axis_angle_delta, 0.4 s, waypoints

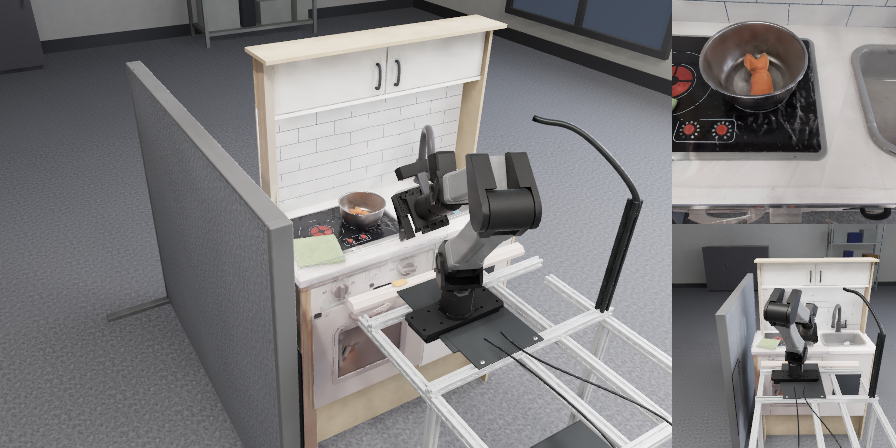R 233 -63 48, 76 -3 -65, 0 -100 4, 58. Camera -691 665 801, 74 -42 -53, -49 -87 1

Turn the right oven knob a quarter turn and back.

position: 1.8 -1.1 -6.9; rotation: -0.54 -0.84 -0.07 6.4; gripper: 6.2
